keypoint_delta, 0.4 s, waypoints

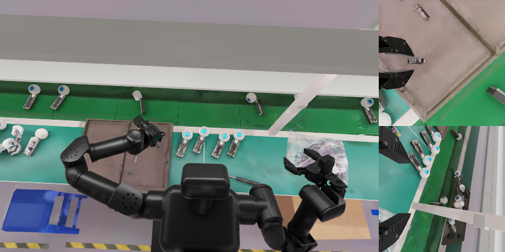R 498 1006 284, -31 59 74, 93 2 38, 108. L -184 1220 406, 0 100 0, 73 0 69, 31. Camera 1276, 1 92 39, 100 -1 0

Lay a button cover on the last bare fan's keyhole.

L494502500503500504499500496
